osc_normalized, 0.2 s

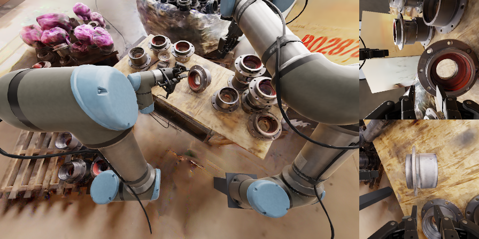R 655 -167 260, -24 31 -92, 53 -75 -39, 30. L 590 15 201, 53 -75 -39, -23 31 -92, 38. Camera 71 7 762, 38 5 -92, 6 -100 -3

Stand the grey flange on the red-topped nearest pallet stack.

[-0.003, -0.009, 0.009, 0.000, 0.000, 0.000, 0.31, 0.054, -0.079, -0.096, 0.000, 0.000, 0.000, 0.14]
